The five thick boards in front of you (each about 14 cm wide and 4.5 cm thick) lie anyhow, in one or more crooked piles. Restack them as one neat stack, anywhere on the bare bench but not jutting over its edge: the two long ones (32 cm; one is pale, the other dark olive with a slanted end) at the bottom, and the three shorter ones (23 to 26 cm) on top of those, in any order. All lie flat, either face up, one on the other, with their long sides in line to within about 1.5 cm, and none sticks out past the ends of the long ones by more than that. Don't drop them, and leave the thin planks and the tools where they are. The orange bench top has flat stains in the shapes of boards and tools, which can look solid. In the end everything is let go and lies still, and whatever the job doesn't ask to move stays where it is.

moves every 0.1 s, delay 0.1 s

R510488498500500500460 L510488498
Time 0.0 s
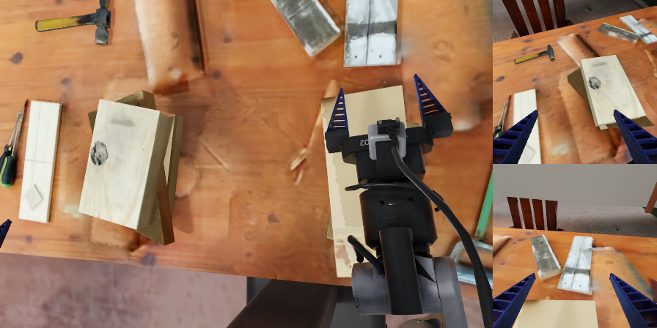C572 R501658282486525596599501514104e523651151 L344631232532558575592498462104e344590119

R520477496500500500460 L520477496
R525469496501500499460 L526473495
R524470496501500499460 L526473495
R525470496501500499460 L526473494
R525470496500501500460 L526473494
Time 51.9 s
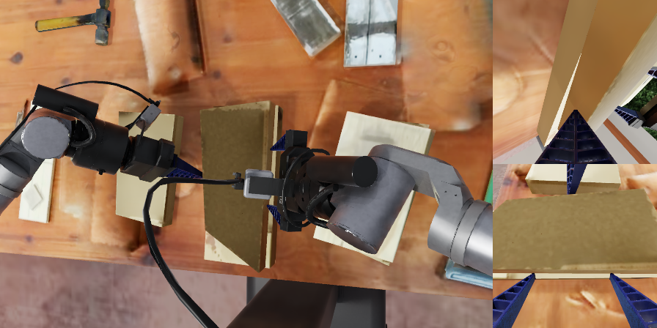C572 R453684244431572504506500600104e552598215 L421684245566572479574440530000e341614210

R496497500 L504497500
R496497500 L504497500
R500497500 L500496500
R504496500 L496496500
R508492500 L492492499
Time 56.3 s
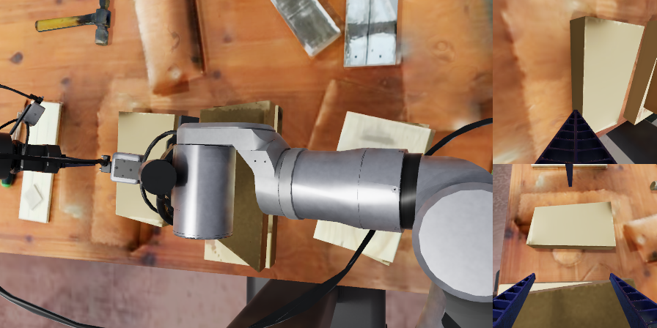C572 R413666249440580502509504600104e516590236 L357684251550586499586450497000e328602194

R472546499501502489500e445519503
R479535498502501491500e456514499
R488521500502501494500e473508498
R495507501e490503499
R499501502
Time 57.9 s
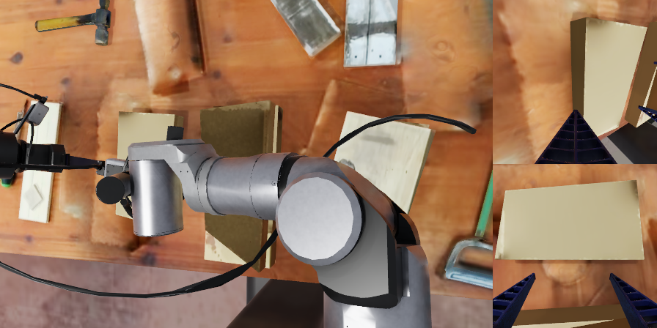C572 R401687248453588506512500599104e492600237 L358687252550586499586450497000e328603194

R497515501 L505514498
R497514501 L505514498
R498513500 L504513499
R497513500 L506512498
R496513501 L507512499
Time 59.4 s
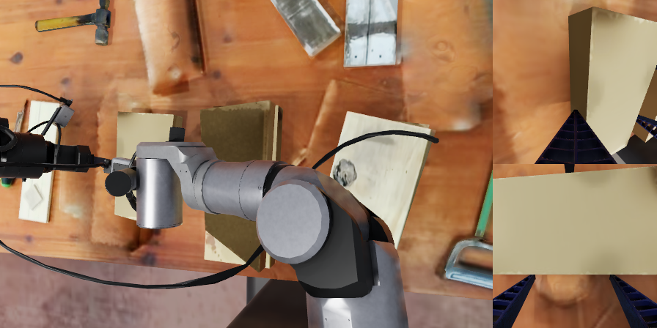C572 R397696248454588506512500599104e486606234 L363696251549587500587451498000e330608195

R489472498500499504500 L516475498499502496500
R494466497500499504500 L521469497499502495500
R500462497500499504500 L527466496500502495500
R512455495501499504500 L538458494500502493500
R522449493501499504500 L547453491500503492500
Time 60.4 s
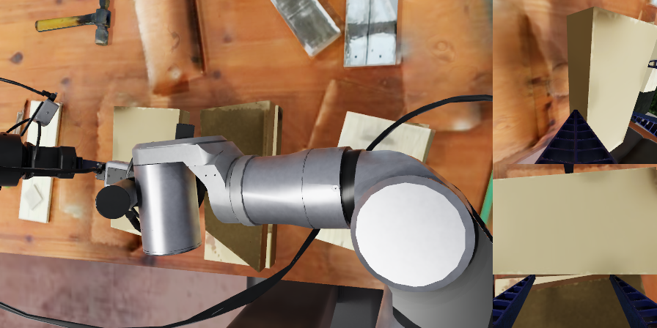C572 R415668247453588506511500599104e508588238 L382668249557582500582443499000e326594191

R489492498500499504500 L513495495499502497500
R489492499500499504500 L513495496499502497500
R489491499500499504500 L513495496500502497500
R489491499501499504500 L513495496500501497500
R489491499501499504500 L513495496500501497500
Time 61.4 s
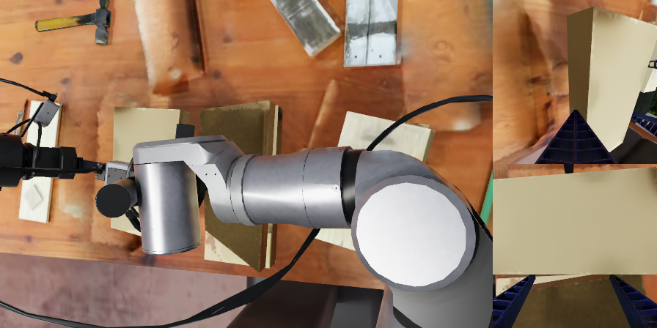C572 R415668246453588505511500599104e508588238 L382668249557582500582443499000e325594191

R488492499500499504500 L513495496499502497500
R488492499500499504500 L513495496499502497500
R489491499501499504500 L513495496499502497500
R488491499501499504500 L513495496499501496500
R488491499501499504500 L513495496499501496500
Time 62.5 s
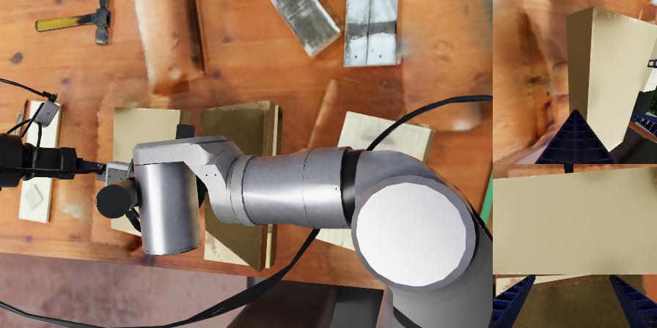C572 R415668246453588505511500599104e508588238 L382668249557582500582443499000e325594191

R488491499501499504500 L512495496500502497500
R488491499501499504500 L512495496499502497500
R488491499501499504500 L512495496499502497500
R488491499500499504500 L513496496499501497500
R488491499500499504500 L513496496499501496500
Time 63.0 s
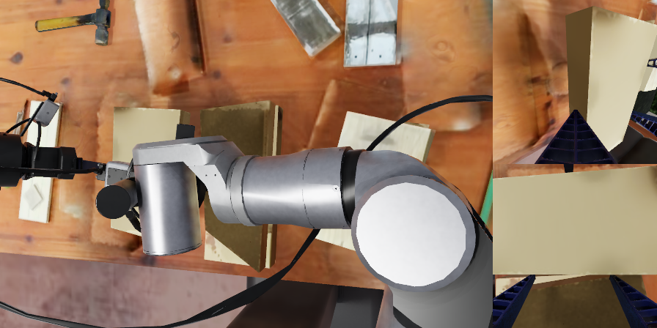C572 R415668246453588505511500599104e508588238 L382667249557582500582443498000e326594191

R488491499501499504500 L512496496500502496500
R488491499501499504500 L512496496499502496500
R488491499501499504500 L513495496499501497500
R488491499501499504500 L513495496499501497500
R488491499501499504500 L513495496500502497500
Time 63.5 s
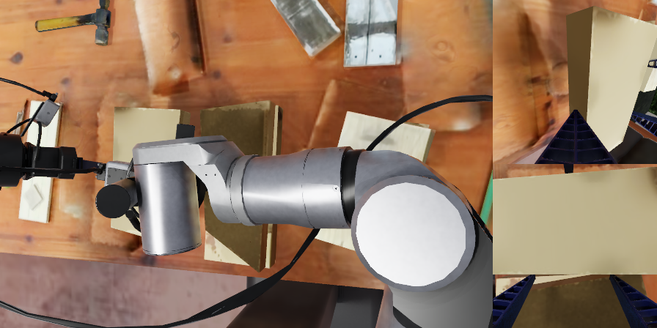C572 R415668246453588505511500599104e508588238 L382668249557582500582443499000e326594191

R489492499501499504500 L513495495500502497500
R489492499500498504500 L513495495499502497500
R488492498500498504500 L513495495499502497500
R488491499500499504500 L513495496500502496500
R494490498501499504500 L518494496500502496500
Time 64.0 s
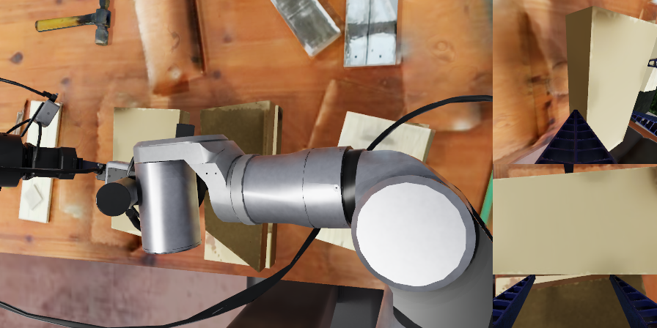C572 R415668246453588505510500599104e509588238 L382668249557582499582443499000e326594191

R500489497501499504500 L524492494499501495500
R503489496501499504500 L528491493500502495500
R503489496500499504500 L528492493500502495500
R503489496500499504500 L528492492499502495500
R497490497501499504500 L522493493499502495500
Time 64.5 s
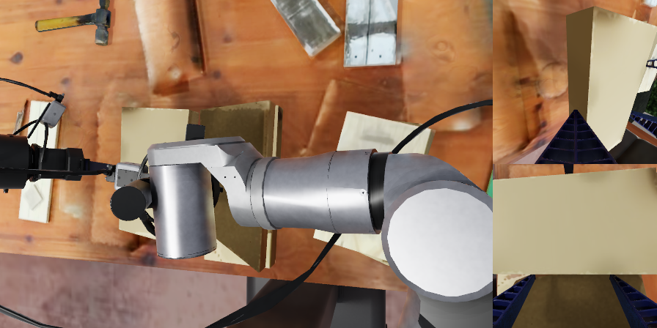C572 R421666246453588505511500599104e514587237 L388666248559581500581441500000e326594191

R497491497501499504500 L522494493500503496500
R500492497500499504500 L525494493500502495500
R503493496500498504500 L528495492500502495500
R503493496501498504500 L528495491499502495500
R503492495501499504500 L528495491499503495500
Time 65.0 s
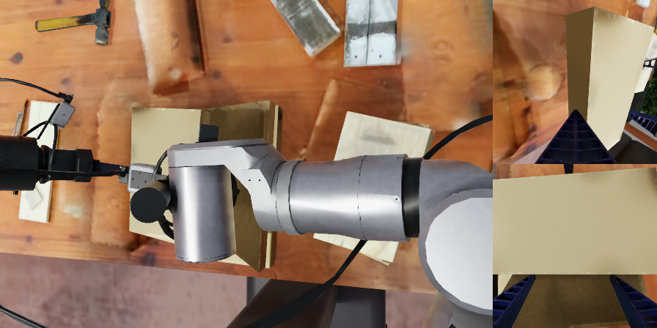C572 R426666246453588505511500599104e519586236 L393666248561579501579439500000e326595192

R503492496501499504500 L527494492500503495500
R503493496500498504500 L527494491500502495500
R503494496500498504500 L527494491500502495500
R503494495500499504500 L528495491499502495500
R503493495501499503500 L528495491499502495500
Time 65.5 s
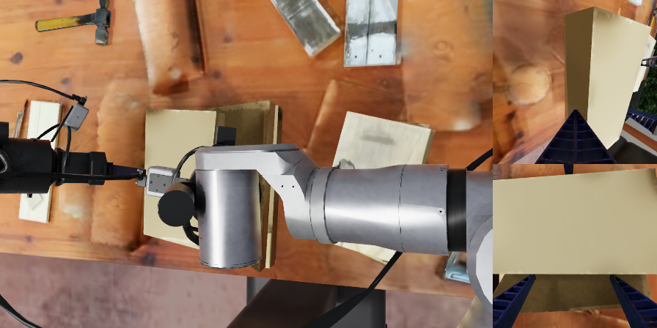C572 R433666245453588505510500599104e526585233 L400666247564577501577436500000e326597193

R503493496501498503500 L527494491500502495500
R503493496501498504500 L527493491500502495500
R504493496500499504500 L528493491500503495500
R504493496500499504500 L527493491500503495500
R503494496501498504500 L527493491500502495500
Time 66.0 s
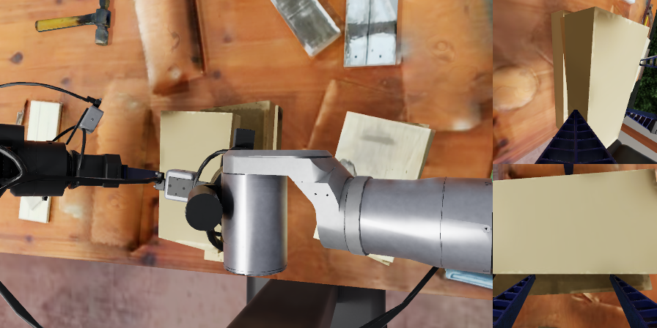C572 R442666244453588505510500599104e534584230 L408666246566575501575434500000e327600194

R503494496501498504500 L527494491500502495500
R498494497501499504500 L521494492499502496500
R497494496500499504500 L521494492499502496500
R500495496500498503500 L524495491500502495500
R503496496501498503500 L526495491500502495500
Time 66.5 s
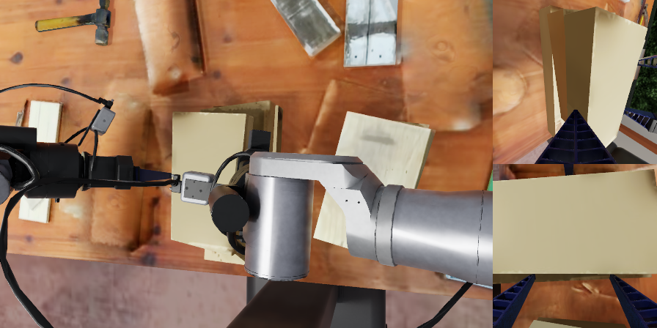C572 R447666243453588505510499600104e539583227 L413666245568573501573432501000e328602196

R501496496501499504500 L524495491500502495500
R497497496501499504500 L520495492500503496500
R493498497500498504500 L517497492500502496500
R492502497500498504500 L516501492500502496500
R491506498501499504500 L515505493500502496500
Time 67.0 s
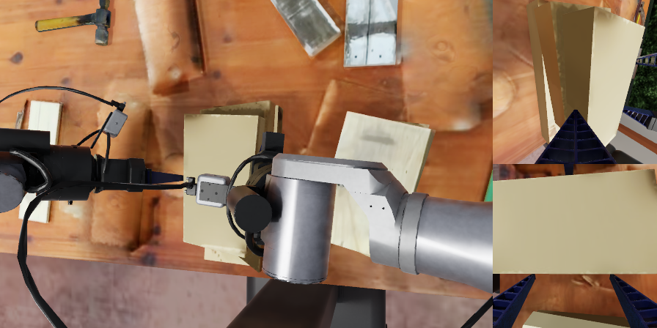C572 R452668242453588505509499600104e543584224 L419668244570572501572430500000e329605197

R490505498501499504500 L514505494499502497500
R487502498500499504500 L511504494499501497500
R486499499501499504500 L510501495499501497500
R486498500501499504500 L511500496499501497500
R489497499500499504500 L510499495
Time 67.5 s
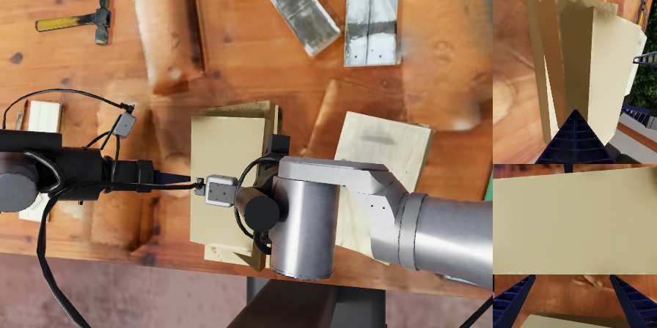C572 R453673242454588505510499600104e543586224 L420673244570571501571430499000e330608197

R491497499500499503500 L508498495499501498500
R493498498 L506499495
R495499498500499502500 L505501496499500499500
R497500498500500501500 L503501497
R499501498 L501501497499500500500
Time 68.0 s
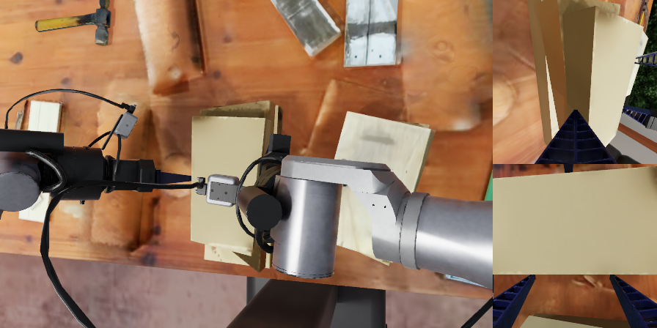C572 R453674242453588505510499600104e543586224 L420674244570571501571430499000e330608197

R501499498 L498499497
R504498498 L494498497
R506493498 L490494498
R507489498 L489490499
R505481499500500499460 L491481500500500500540
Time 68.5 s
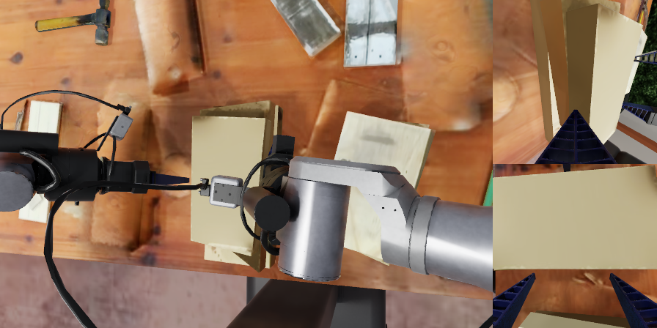C572 R455672241452588505510500600104e545585222 L417672243571571500571429500000e329606196

R504475499500500499460 L494474499500501500540
R502470500500499500460 L498470497501502500540
R502470499500499500460 L501469497501501500540
R500461500501500500460 L502461497500501500540
R499453500501500500460 L502452496500502500540
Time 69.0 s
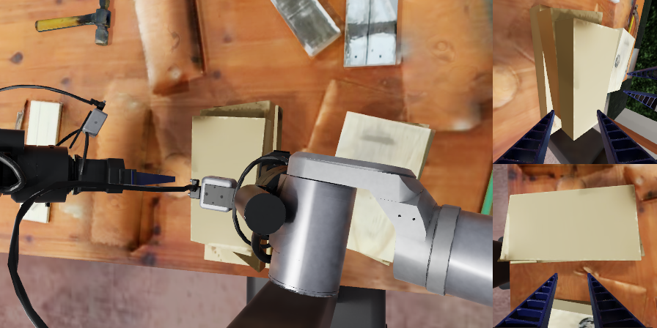C572 R457661241453588504510501600043e547578220 L414661244570571501571430501059e327599194

R499470502501499501474 L502469497501502500528
R500491502501499500492 L502490497501502500514
L502500495
L502500496
L502499496
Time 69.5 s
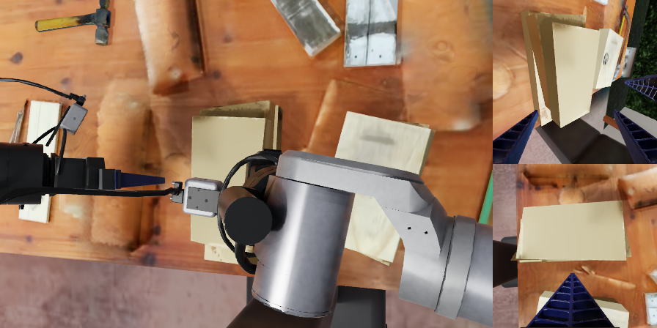C572 R456649241453588504509500600000e548573218 L414649244571571501571429500103e326593194

L502499496
L502500497
L501500498
hold
hold
hold
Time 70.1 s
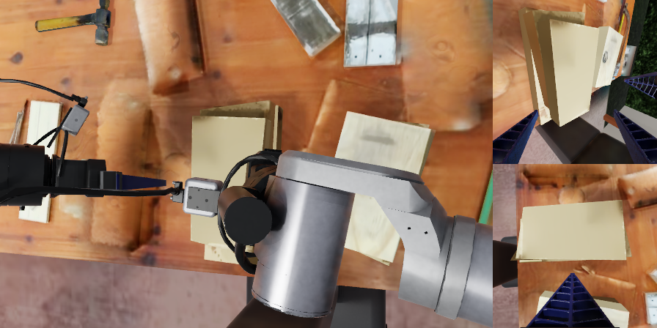C572 R457649241453588504509500600000e548573218 L415649243571571500571429499103e326593194

hold
R504502502499502500500e503502498
R516507507496505500500e508507494
R534515513492509499500e515514487
R552524515488512498500e520519482
R566530511485514498500e523520476
R577533503483516498500e524518471
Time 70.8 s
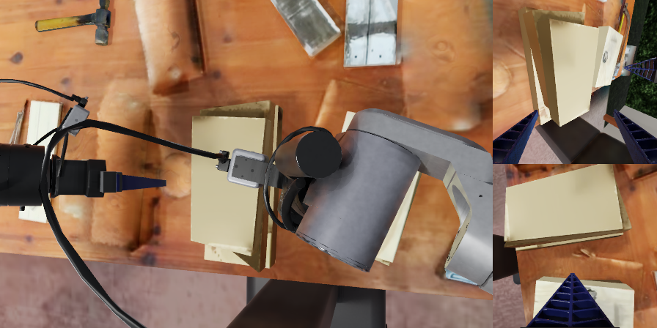C572 R473656246456590498521512597000e554578212 L415649243571571500571429499103e326593194

R583533492483516499500e522514467
R582530482483515499500e520510467
R577525475484514500500e515506469
R565518474488512500500e512502473
R550512478491510500500e508499479
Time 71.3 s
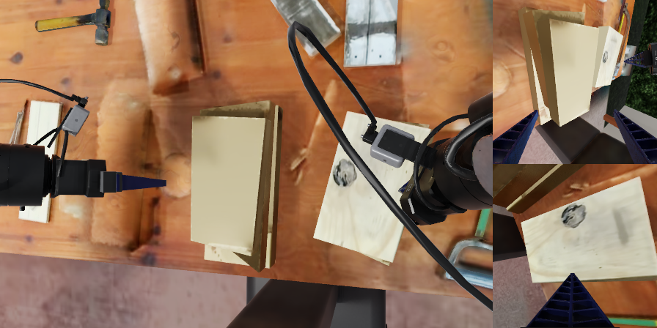C572 R513671239455588483544538581000e564584198 L415649243571571500571429499103e326593194

R528505486495505500500e504499489
R512501495e502499496
R502500500
hold
hold
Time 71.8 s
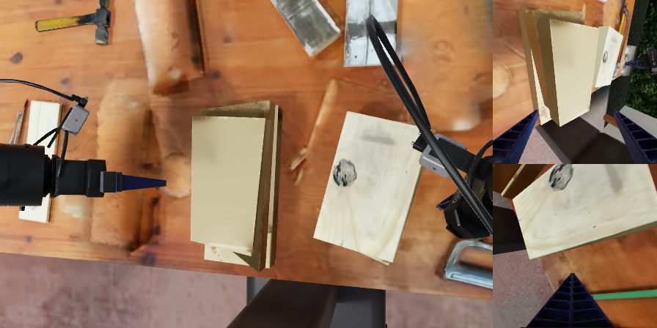C572 R523673234455587480549543576000e566584193 L415649243571571500571429499103e327594195

hold
L503500501501501500500e501501502
L510502505505506499500e504507509
L521503510511513497500e510516518
L531505516516518496500e517521528
L541506518520523496500e525522536
L550507515522528497500e534520544
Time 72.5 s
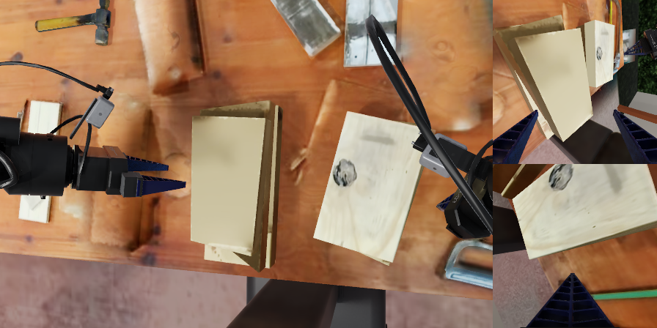C572 R523673234454587480549543576000e566584193 L425650247573569496565430470103e333599204

L558508512525532499500e544514548
L562509507527536501500e553506550
L562510502528538503500e559498547
L559511500528538506500e563491541
L552512498527536507500e563485533
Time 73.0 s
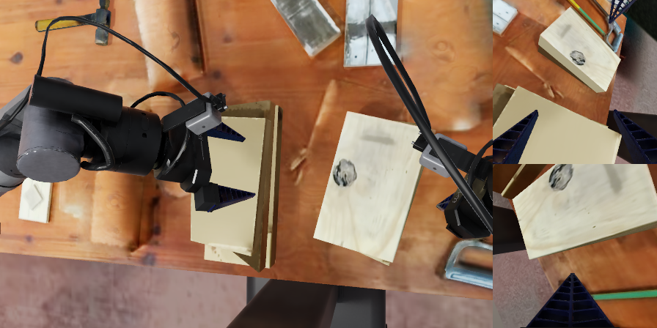C572 R523673234454587480549543576000e566584193 L456655249565575485524461411103e356604227

L543511498525533507500e557482524
L532511499522528508500e549483516
L523508501517520507500e538486509
L513505503510511504500e522491504
L505502504504504502500e509496502
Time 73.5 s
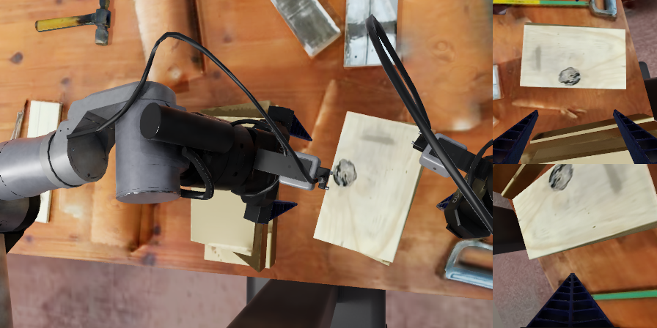C572 R523673234454587480549543576000e566584193 L474660247547588487476498403103e380597238

L501501505
L500500504
L500500504
L500500504
L500500504
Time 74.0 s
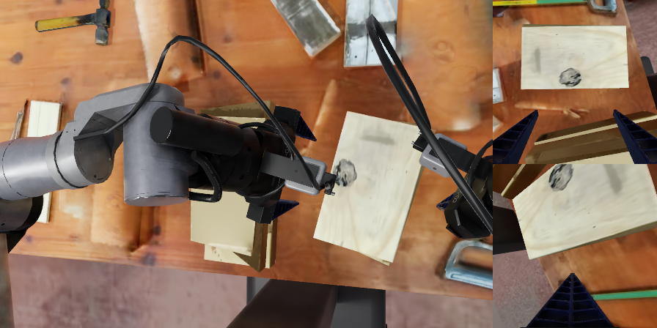C572 R523673234454587480549543576000e566584193 L475661247545588488474500403103e382596238

L500500502
hold
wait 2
R499502500 L501506500
R498505500 L502512500
R498507500 L502516499
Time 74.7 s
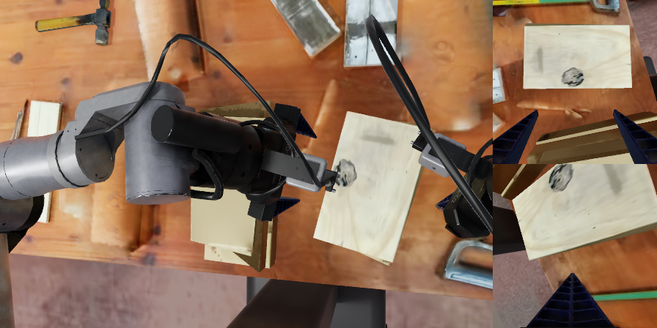C572 R523674234454587481549543576000e566584193 L475662248545588488475500403103e383596238

R499507500 L502516499
R499507500 L501516498
R499507500 L501516498
R499507499 L502516499
R499505499 L501512499
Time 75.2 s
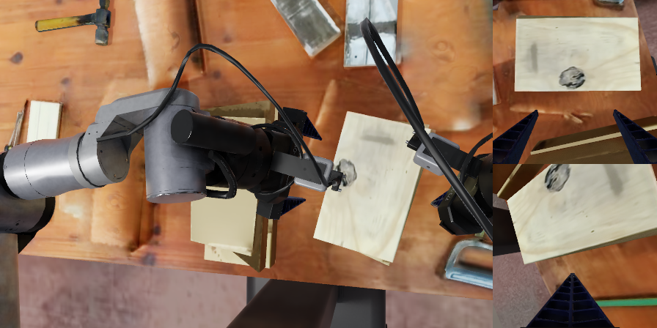C572 R522677235454587481549543576000e566586194 L476669248545588488475500403103e384600238

R499505499 L501512499
R499506500 L502514499
R499507500 L501516498
R499507500 L501516498
R499507499 L502516498
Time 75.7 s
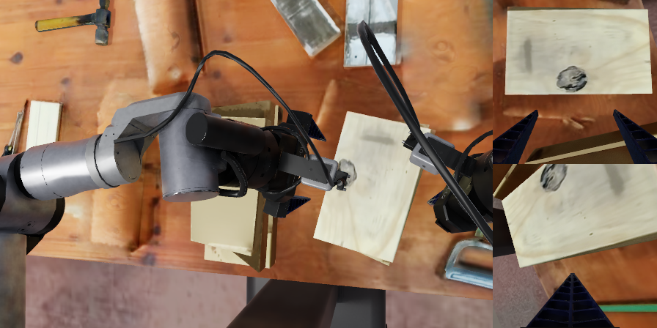C572 R521680235454587481549543576000e565588195 L477676248545588488475500403103e385604237

R499507499 L502516498
R499507500 L501516499
R499506500 L500512499
R497508500 L503511498
R494511501 L507512497
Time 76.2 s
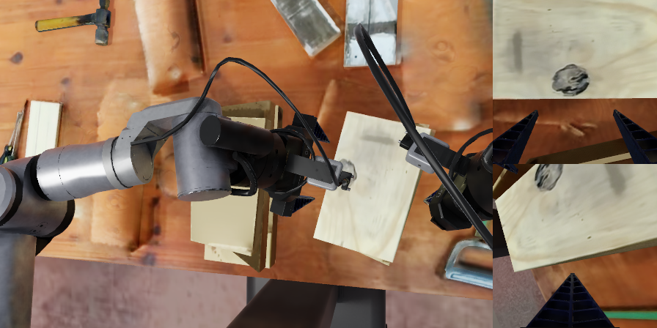C572 R520683235454587481549543576000e565590196 L478682247545588488475500403103e387607236

R496508500 L504509497
R495504501 L505505498
R493503503 L508503498
R490500503500500501500 L510500495500500498500
R491498503501500502500 L509497495499500497500
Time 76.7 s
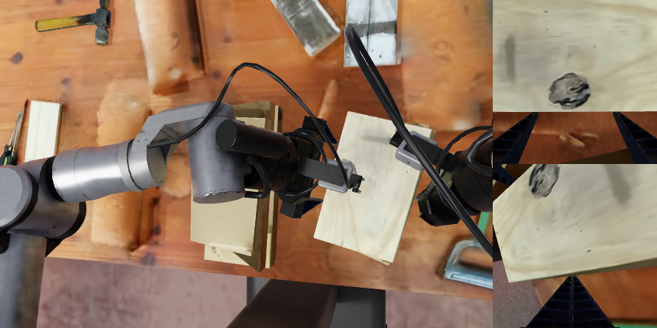C572 R517686236454587480549543576000e564592198 L481686246545589488475500403103e390609236

R489496504501500503500 L511494493499501496500
R486495505501500504500 L514492491499501496500
R487492505501500504500 L514489492499501496500
R487489505501500503500 L513486492499501496500
R486481504501500503500 L513478492499502496500
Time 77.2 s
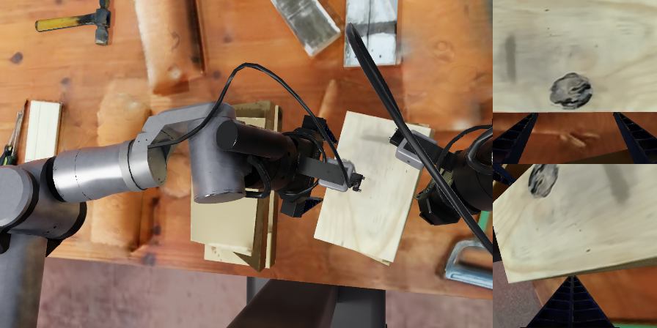C572 R517686236454587480549543576000e564592198 L481686247545589489475500403103e390609236

R486475504501499503500 L511471491499502496500
R480471504502499503500 L505466491499501495500
R474470504502498503500 L498465491499500495500
R461464504501496503500 L485460491500499496500
R452459504501496503500 L475455491500499496500
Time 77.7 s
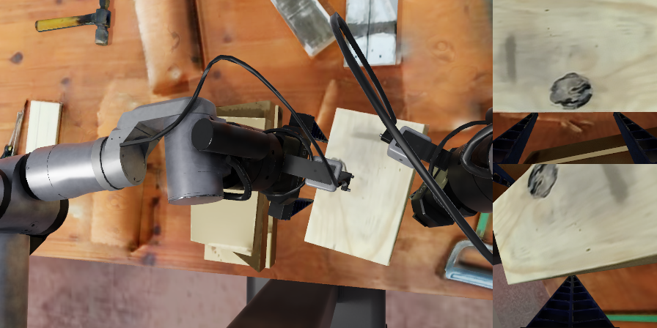C572 R512674237455587481549543576000e564587198 L477675247545588489478500403103e384603237

R448457504501494504500 L470454491500499496500
R448457503501494504500 L470454490500498496500
R465473502501496503500 L487469492500500496500
R482488501502498503500 L505485493500502496500
R489495500 L512492492500502496500
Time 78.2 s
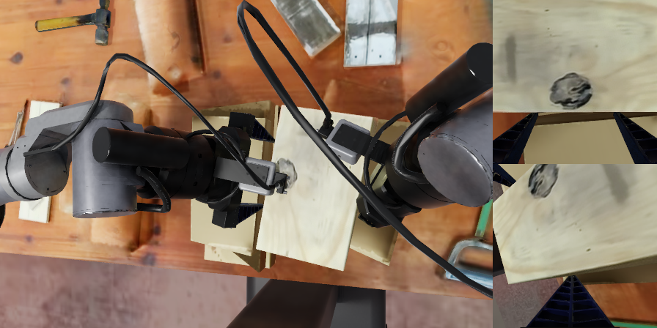C572 R496659238455587478544543579000e561585204 L460660246546589492482500402103e367594234

R489495501501500503500 L512492493500502496500
R489496501501500503500 L512492493500502496500
R489496501501500503500 L512492493500502496500
R489495502501500503500 L512492493500502496500
R489495502501499503500 L512492493500502496500
R485492502501499503500 L507489493500501496500
R480489502501499503500 L501486493500501496500
R478488502501498503500 L498485493500501496500
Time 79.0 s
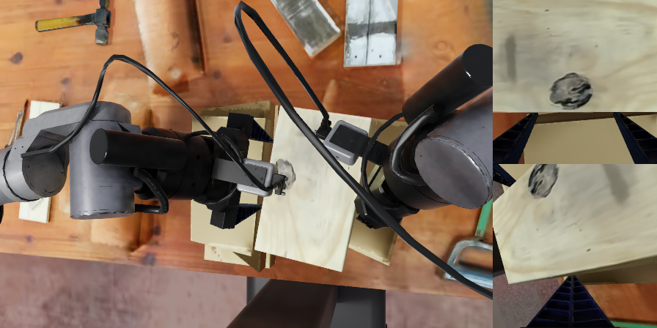C572 R495658238455587478544543579000e561585204 L459659246546589492483500402103e366594234

R478488501501498503500 L498486493500500497500
R480489501500498503500 L500487493500500497500
R479491501501498502500 L499489493500501496500
R476493502501499503500 L496491494500501496500
R476494502501498503500 L496492494500500496500
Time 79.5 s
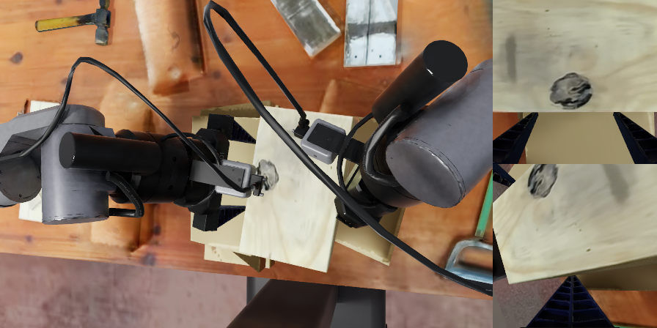C572 R489656238456587477543543580000e558585208 L453656245546589493484500401103e360592232

R476495502501498503500 L496493494500500496500
R477495502501498502500 L497493494500500496500
R477496502 L497492494500500496500
R477495501501498503500 L497492494500500496500
R479496501501498503500 L499492494500501496500
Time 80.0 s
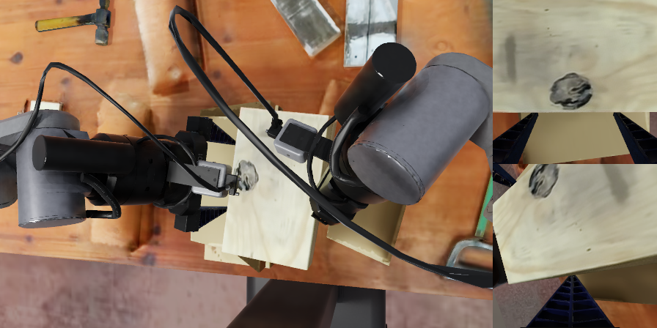C572 R481655239456587476541543581000e555587213 L445656245546589494487500401103e354591228

R478496502 L498493494500501496500
R477496502500499502500 L497493494500500496500
R477496503501498502500 L497493495500500496500
R477495502501498503500 L497493495501500496500
R477495502501499503500 L497493494501500496500
